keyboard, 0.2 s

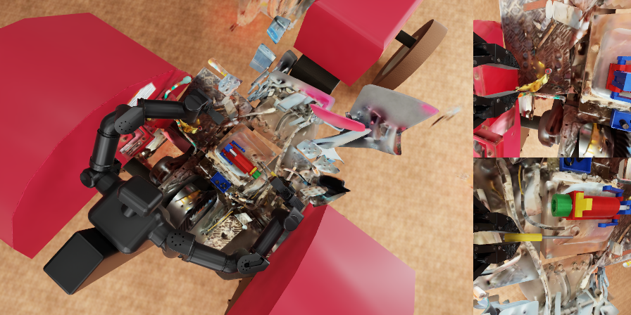R 235 1387 86, -11 88 46, 73 -24 64, 16. L -217 1299 425, -27 96 0, -59 -17 -79, 43. Camera 1586, 0 99 15, 100 0 0

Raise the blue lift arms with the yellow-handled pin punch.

R> a11 f4 w22 k2 q1 j1 x16 L> d4 f25 s1 i1 e2 x1
